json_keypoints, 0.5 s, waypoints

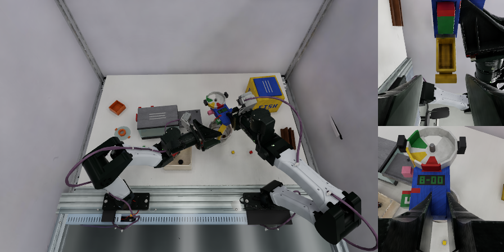R 303 -142 258, 87 43 -24, 44 -90 0, 16. L 214 -84 221, 42 -91 0, 1 0 100, 60. Camera -177 15 966, 51 2 -86, 0 -100 -2
{"right": {"points": [198.4, -193.5, 286.2, 295.2, -126.0, 258.0, 311.0, -158.2, 257.9]}, "left": {"points": [163.7, 24.7, 220.8, 213.8, -84.2, 260.8, 213.3, -84.6, 181.2]}}

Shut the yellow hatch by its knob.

{"right": {"points": [196.6, -187.7, 284.5, 296.7, -127.1, 256.1, 305.5, -145.1, 255.8]}, "left": {"points": [164.4, 25.0, 221.1, 214.2, -84.2, 261.6, 213.5, -84.5, 180.4]}}
